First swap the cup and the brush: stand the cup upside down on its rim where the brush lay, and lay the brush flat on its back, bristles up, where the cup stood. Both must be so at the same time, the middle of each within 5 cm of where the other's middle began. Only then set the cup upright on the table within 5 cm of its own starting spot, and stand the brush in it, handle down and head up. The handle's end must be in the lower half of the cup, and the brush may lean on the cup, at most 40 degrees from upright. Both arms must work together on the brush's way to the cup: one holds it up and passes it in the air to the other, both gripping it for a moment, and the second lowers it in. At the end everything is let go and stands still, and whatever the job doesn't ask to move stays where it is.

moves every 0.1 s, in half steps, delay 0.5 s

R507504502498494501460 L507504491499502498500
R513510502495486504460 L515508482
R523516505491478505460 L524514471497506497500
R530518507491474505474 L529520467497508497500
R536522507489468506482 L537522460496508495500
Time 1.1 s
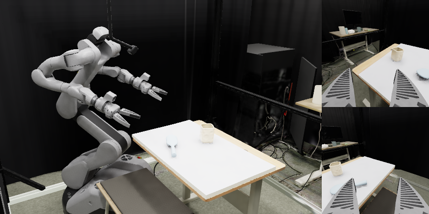C520 R461664634588534468465500406119e316617707 L503668763588539474471503404119e349612812

R541524507487464506500 L541522452496508495500
R541524509486464507500 L542524451498510494500
R541522509486464507500 L542524451498510494500
R542522506486462507500 L542524451495510493500
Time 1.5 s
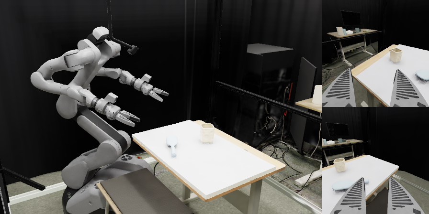C520 R465667634591536478478495403052e316624699 L506671758588537471468502405119e353619812

R542522505486462507500 L542522451495510493500
R542522505486464507500 L542520451497510492500
R542522505486464507500 L542518451497510492500
R541520503486464507500 L542518451497510492500
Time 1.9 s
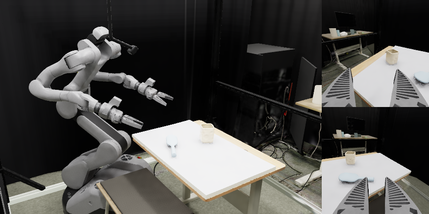C520 R472672636592540498504485401047e320635681 L514676749588533465462501407119e362631813

R542518500486464507500 L544518451495510493500
R543518502486462507500 L544518451495510493500
R542518505485462505500 L544518451495508493500
R542516500485464505500 L542518451495508493500
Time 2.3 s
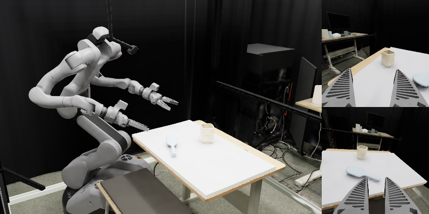C520 R479677638588545515527478406047e326641662 L521680741586529459457500410119e370640812

R542518498485464505500 L543518453497510492500
R543516496485464505500 L543518453497510492500
R544514493483464506500 L542518451495510493500
R546512493483464506500 L542518451496510495500
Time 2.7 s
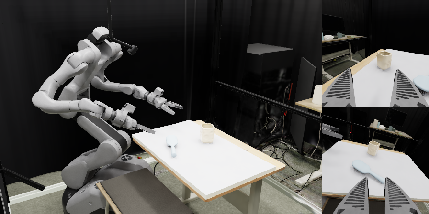C520 R486683639579552533551473419047e338643642 L529685732585525453451500413119e381648810

R549508487482464504500 L544518451496510495500
R552504486484466501500 L544518451495508493500
R556500485484466501500e615476460 L544518451495508493500
R555500487484466501500e620474469 L543520453495508493500
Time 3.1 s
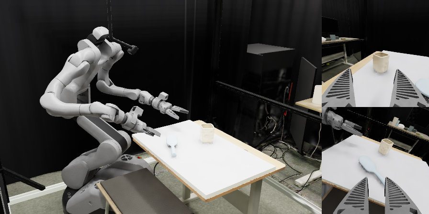C520 R493690643563561549575471440047e357642626 L538690721582520446445500416119e393655807

R559494480484466501500 L544520455495508493500
R559496488485466501500 L541524458496508495500
R557494499489470499500 L538522464499506496500
R543492502493478498500e583468497 L529514473
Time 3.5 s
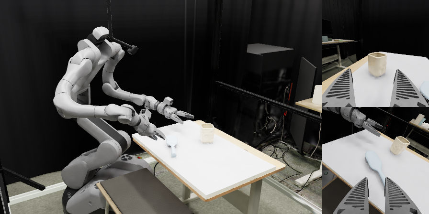C520 R498696644547568556588471462047e375640618 L545695713579516441441500419119e404659803

R535494498494482500500e567462492 L520512478
R533496493494486500500 L515516482
R532492495495488498500 L514516487
R520498504497492499500 L511510490
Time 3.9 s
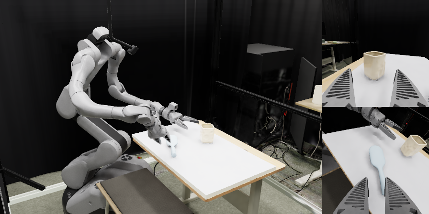C520 R505700643529576558595473487047e398637616 L552701705577512437437500423119e416661799

R515502507 L508506493
R509504507497496499500e510484492 L504504494
R506508506e509480489 L504504494
R513496495 L502504495
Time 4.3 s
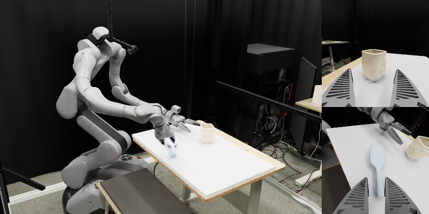C520 R510702644521579558597474500047e412632617 L556704701576512436436500423119e422662795

R510498499 L502504495
R504506505 L502504493
R502508506e505484490 L502502495
R501506502e505482490
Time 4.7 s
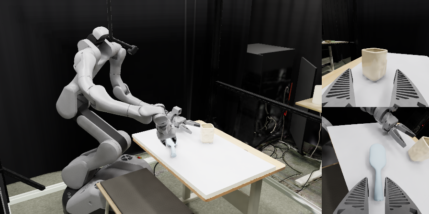C520 R511704646518579558597475505047e416630617 L557706700576512436436500423119e425662794

R509490490
R507492495
R502496499
hold
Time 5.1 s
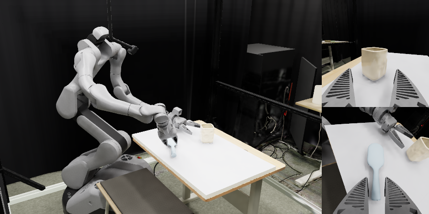C520 R512705646518579558596474505047e416628616 L558706700576512436436500423119e426662793

hold
hold
hold
R503508508 L509504490
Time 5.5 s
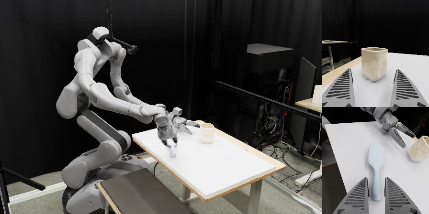C520 R513705646519580558596474505047e416627615 L558706700576512436436500423119e427662793

R505518513 L521508480
R505530520 L534510471
R503538520 L538508470
R500532519e510496503 L532504476
R499526515e508492499 L527502480
R510510505 L523504481
R507510508 L521502482
R501514510 L518502485
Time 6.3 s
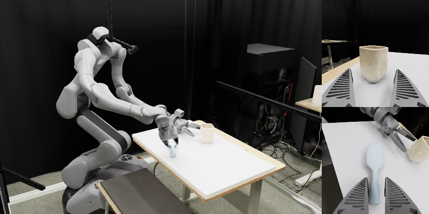C520 R515708649520579558596473504047e417627616 L563709695576512436436500423119e433662789

R498516507 L513502489
R498516505 L510500492
R497516503e506492498 L510500492
R497514503e505490496 L510502492
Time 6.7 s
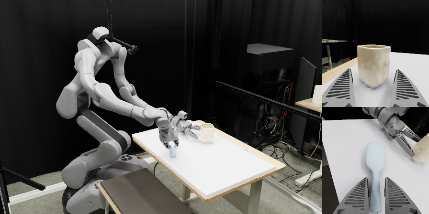C520 R516712652519579558596473504047e418627617 L568710691576512436436500423119e439661785

R506498498 L507500495
R504500499 L507500495
R499508503 L507502495
R499508503 L505500496
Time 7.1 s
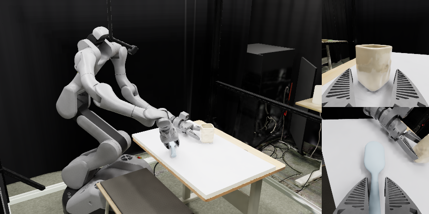C520 R516714654519579558596474505047e419628618 L570711689576512436436500423119e442660783

R498506501
R497506499
R496506499
R496504499
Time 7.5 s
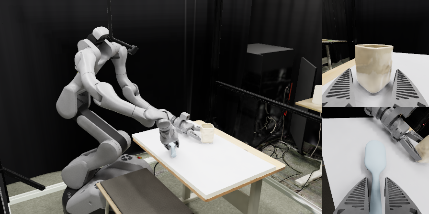C520 R516714654519579558596473505047e420627617 L571712688576512436436500423119e445659782

R497504499
R497504499
hold
hold
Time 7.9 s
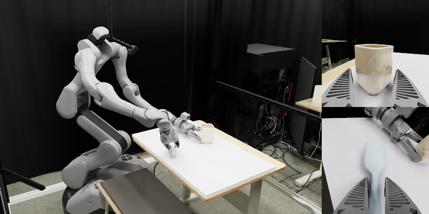C520 R516715654519579558596473504047e420627618 L571711688576512436436500423119e445659782

hold
R498500501501500502460 L500500500498500501460
R498500501501500502460 L500500500498500501460
R501498502500500500472 L500500500500500500460
R501498502500500500480 L501500502500500500460
R502498499500500500480 L499500503500500500460
R501500497500502500480 L500500500500500500460
L500500500
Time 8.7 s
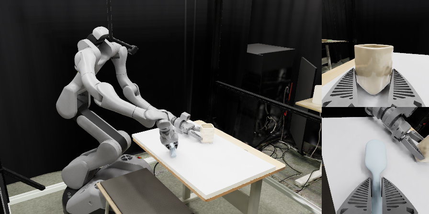C520 R516715654519580558597474505022e420627618 L571711688576511436436500423096e445659782

hold
hold
hold
R499478498 L500482500
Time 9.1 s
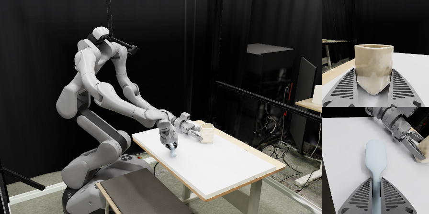C520 R516715654519580558597474505022e420627618 L571711688576511436436500423097e445659782

R499458496 L500466500
R501428489 L490442497502502495490
R501410485 L481432494507502491490
R499406490511508502490 L467428484516506484490
R497408497522514507490 L456430477521508480490
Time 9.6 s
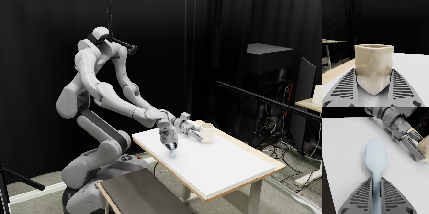C520 R516715654519580558597474504022e419626617 L571711688576512436436500423097e444659782

R495438504525518512490 L459442480519506483490
R496462512528518514490e491492493 L466452486516506486490
R494480515530520513490e490498495 L478468493511504490490
R499478511527520512490 L485478494507502491490
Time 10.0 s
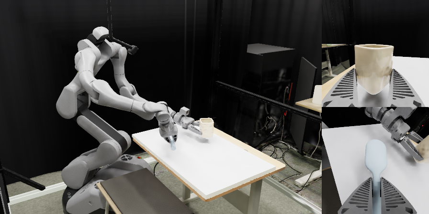C520 R515699654519577560597475501022e416622612 L568698686575511435434508425097e437661786

R498478513528520514490 L492490496529504473490
R492486513529520515490 L497494499549508453490
R493484511531520515490 L503488501566510435490
R493484509529520515490 L505488502578512424490
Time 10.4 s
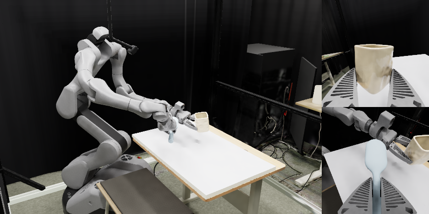C520 R513690657520567571598485487022e413620610 L562689682574511433433522429097e432662790

R496482506529520515490 L504490505581512421490
R498480505529520515490 L510486509581512421490
R497480503529520515490 L509488507581512423490
R495480504531520515490 L511484509579510422490
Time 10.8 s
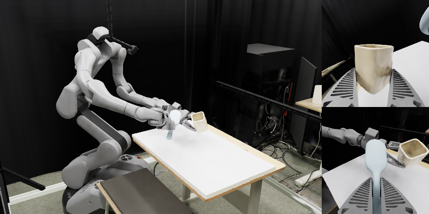C520 R513684661526551582595500469022e410622610 L560688681573511433442562447097e435660795

R495480504531518515490 L513484506571510429490
R495484504529518515490e470502493 L513482506564508435490
R499480503529520515490e468500492 L502484499540506457490
R497480499529520515490 L489486493517504477490
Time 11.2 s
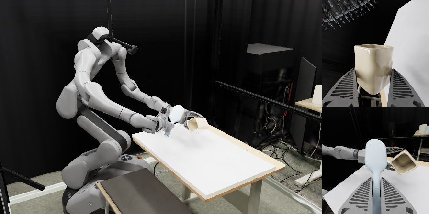C520 R513680662533538587590515459022e406624609 L559689681572511432479598495097e443655802

R499480496529520515490 L471490483514506480490
R496486495529518515490 L460492476519508476490
R497484492529518515490 L452494472522508473490
R497484492529518515490 L450494471524508471490
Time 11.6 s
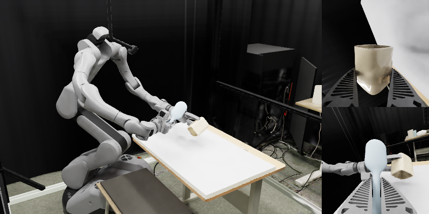C520 R513674663543521588580536452022e399626609 L559689681572511432528586543096e450651805

R497482492529518515490 L445494470524510471490
R497484492529520515490 L445494470524510471490
R497484491531520515490 L447492468524510471490
R495486491531518515490 L447492468524510471490
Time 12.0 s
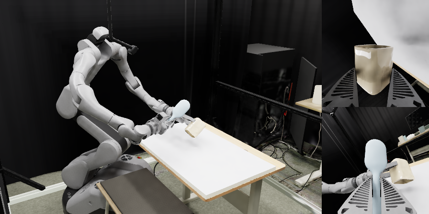C520 R514670662554507584568555451022e392627608 L552689677570510429543573553096e451651806

R496486489528518514490 L448490467524510471490
R497486486528518514490 L447492468524510471490
R497488484529520515490 L446494466524510471490
R497488484529520515490e457500504 L446494466524510471490
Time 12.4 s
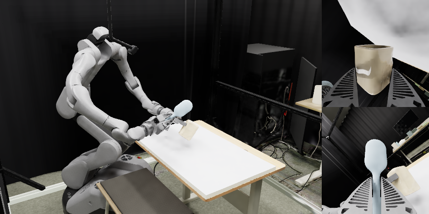C520 R514666660564497577556570455022e386626608 L541689671567509426558555560096e450651806

R495488485528518514490e457500504 L446496466524510471490
R486504490529518515490 L449498469522510473490
R492504494517510511490 L469496479513506483490
R496496495510506505490 L485510488507504491490
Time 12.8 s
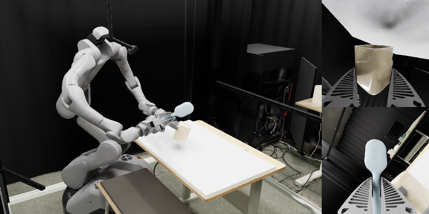C520 R514663657576489564541585467022e378626607 L529690664563509423573527563096e451651805

R500490494510508503490 L490522491504502492490
R500492494510508505490 L490528491504502494490
R501494496507504502490 L493514492
R501494496504502501490 L496508495
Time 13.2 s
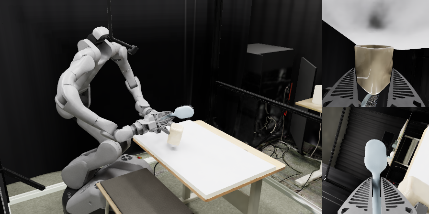C520 R514661654584486552529593478022e371625608 L519691659560511421579505561096e451651804

R501494496504504501490 L499508496
R499494498 L499508496
R499494498503502501490 L498506494e510498492
R501494497 L496504495e512496492
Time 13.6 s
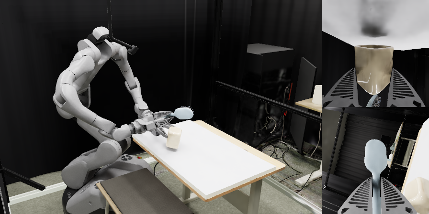C520 R514660653587485548526595483022e369623607 L518696658560512421580501560096e451652802

R501496497e491508505 L506496500
R501496497502502499490e492510507 L507498502
R492512503 L502504499
R500500500503502501490 L499506498
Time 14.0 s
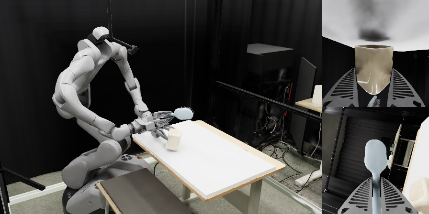C520 R514660653588485546524596486022e369623608 L517699657559512420580501560096e451653801

R505488496 L499498496
R503492497 L499498496
L499498496
L499498496
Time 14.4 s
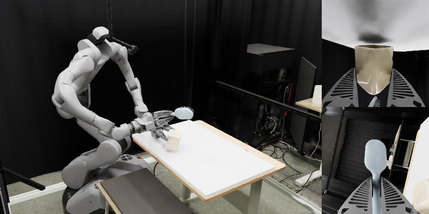C520 R514660652588485545524596486022e368624608 L518700658560511421580500560096e452652800

L499498496
L497498497
hold
hold
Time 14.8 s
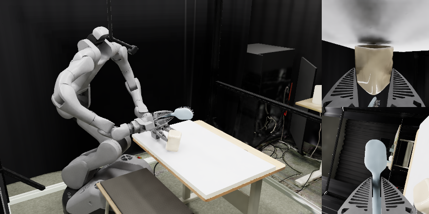C520 R514659652588484544524596487022e367624608 L518700658560511421580501560096e452653800

hold
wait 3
L500498500501500497525
L500498500501500497525
L503500501500500500523
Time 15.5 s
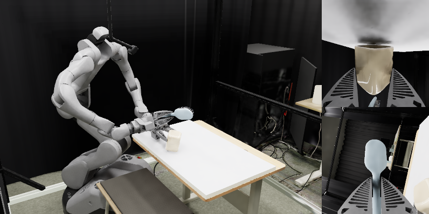C520 R514659652588484544524596487022e367624608 L517700657560511420580501560096e452653799

L503502501500500500505
hold
hold
hold
R506500504 L490488514
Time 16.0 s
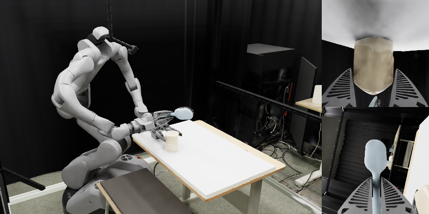C520 R514659652588484544524596487022e367624608 L517700657560511420580500560117e452653799

R510500511 L479474526
R514500516 L469466540
R517498519 L466462548
R515498518 L472470541
R517498519 L477470544499504509500
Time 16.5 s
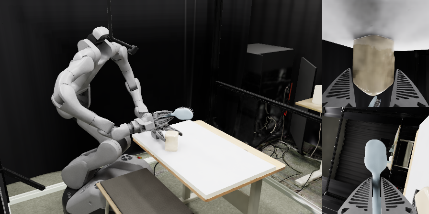C520 R514660652588484544523596487022e368625608 L517699658560510420580500560119e451652802

R518500521 L480464551495506517500
R518500521 L479464550497506516500
R521502524e508528516 L492476543495510523500
R525504529e509532520 L506480540490512531500
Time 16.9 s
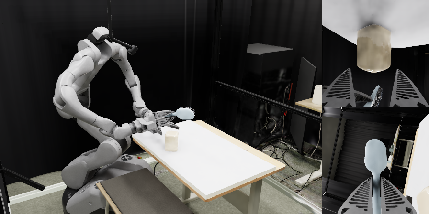C520 R517660655589485544523596487022e369627609 L512691664560509420580500560119e450649810

R523512535 L514476542488512532500
R523510535 L515472537488514532500
R528504531 L517472536488514532500
R528504531 L518472538488514532500
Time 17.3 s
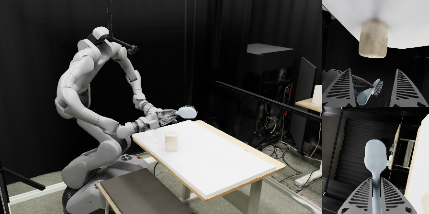C520 R521659659588484544524596486022e371630611 L509683674554514417582513556119e451639822

R528504531 L518474538490514531500
R528504531 L518478540490514531500
R524504528 L520480540490512531500
R520502523 L520482540490512533500
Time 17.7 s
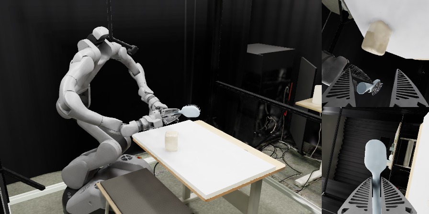C520 R526661666589484544524596487022e374636615 L512679681542517411580539546119e455626831

R514502516 L520480540490514533500e501470508
R510504511 L523478541490514531500e499482504
R506504506 L512490540489514536500
R504504505 L513486538489514536500
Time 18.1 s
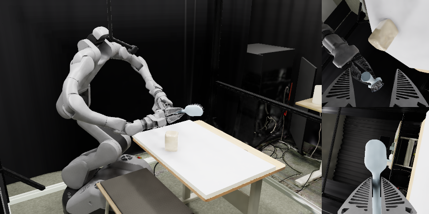C520 R531661671589484544524596487022e377639617 L515673687531517406573558535119e458615835

R501504504e498508507 L523474530488512534500
R501504502 L520474523488512534500
R498508501 L517480481491508524500e522538471
R498508501 L516488442494504513500e521552463
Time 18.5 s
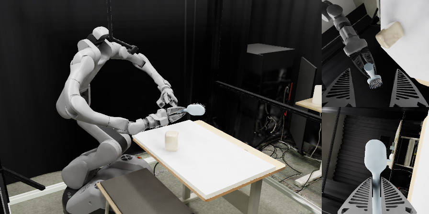C520 R533661674588484544524596488022e380642619 L519668695518514403560577522119e460609836

R498504501 L504498431495504510500
R499502503 L501500441498504505500
L503498453
L501502461
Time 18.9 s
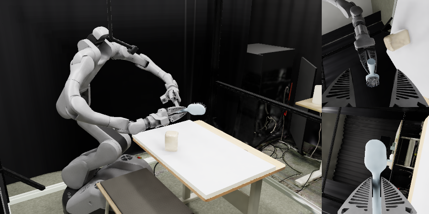C520 R534661674589484543524596487022e380642620 L522664700507510401542590512119e464610833

L500504468
L498504475
L498506482
L499506485
